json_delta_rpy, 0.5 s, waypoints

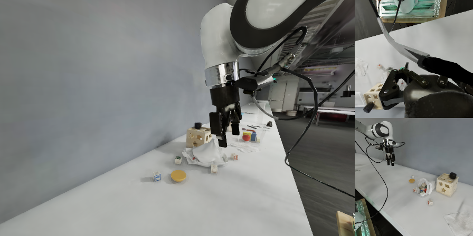R 388 158 253, -13 -16 -98, -6 99 -15, 87. Camera 222 522 391, 73 -65 -19, -66 -75 2

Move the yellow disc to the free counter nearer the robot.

{"arm": {"position": {"x": 166.8, "y": 1.6, "z": -131.7}, "rotation": {"roll": 8.0, "pitch": -6.5, "yaw": 9.5}}}
